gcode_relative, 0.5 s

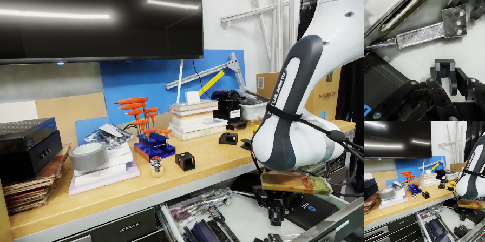R 431 -31 232, 0 0 -100, 60 80 0, 26. Camera 98 374 652, 91 -34 -23, -36 -93 -7

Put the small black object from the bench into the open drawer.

G91 G1 X-0.5 Y0.1 Z-1.2 A0.2 B0.1 C-0.2 S40.9
